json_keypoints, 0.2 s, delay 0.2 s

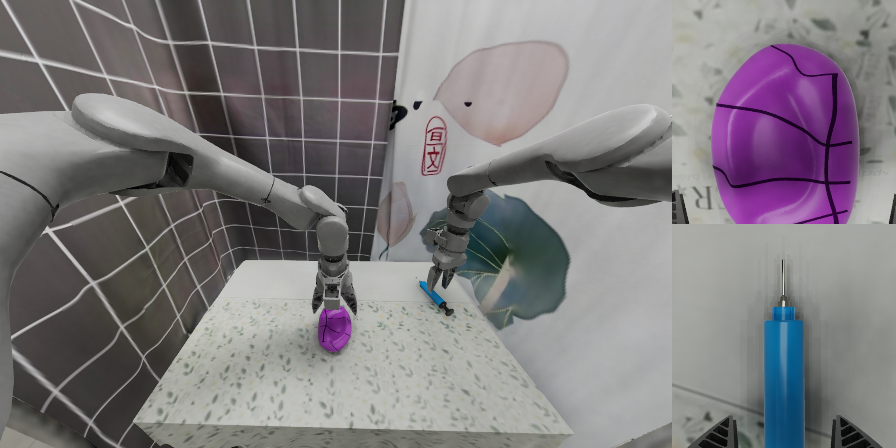R 556 -345 68, -1 0 -100, 30 -95 0, 55. L 452 32 72, 9 0 -100, 4 100 0, 119. Base. Camera 44 23 614, 88 1 -48, 1 -100 -1
{"right": {"points": [557.0, -344.3, 187.7, 544.7, -309.0, 67.8, 567.2, -380.2, 67.7]}, "left": {"points": [441.3, 32.7, 191.5, 454.2, 101.5, 71.9, 448.9, -36.9, 71.9]}, "base": [0.0, 0.0, 0.000]}

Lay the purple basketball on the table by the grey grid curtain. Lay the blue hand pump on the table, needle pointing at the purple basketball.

{"right": {"points": [558.5, -343.2, 184.4, 546.2, -307.9, 64.4, 568.7, -379.1, 64.4]}, "left": {"points": [439.6, 32.4, 187.9, 452.5, 101.2, 68.3, 447.4, -37.2, 68.4]}}
